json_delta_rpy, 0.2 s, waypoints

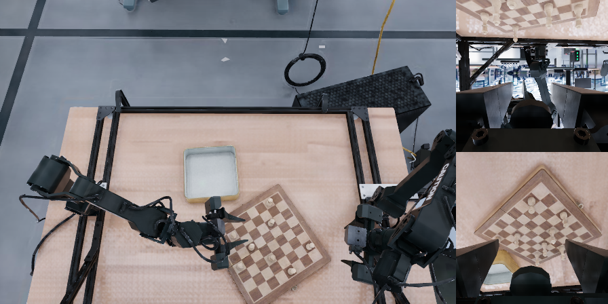R -138 -289 202, 9 37 -93, -98 22 0, 79. L -102 -19 186, 12 -92 -36, 99 13 1, 48. Camera -246 17 1069, 39 0 -92, 0 -100 0

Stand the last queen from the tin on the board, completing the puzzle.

{"done": true}
